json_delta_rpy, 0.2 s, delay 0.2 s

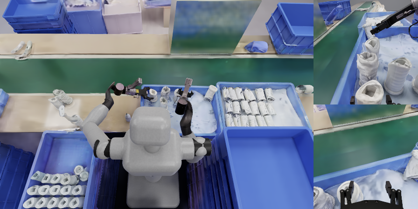R 466 -247 184, 80 -29 -53, -34 -94 1, 69. L 489 6 109, 11 -90 -42, -99 -9 -5, 70. Camera -199 -11 1237, 47 -2 -88, -2 -100 1

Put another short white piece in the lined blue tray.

{"right": {"grip": 1.00}, "left": {"position": {"x": -0.2, "y": 33.0, "z": 14.1}, "rotation": {"roll": 1.4, "pitch": 0.0, "yaw": 1.8}}}
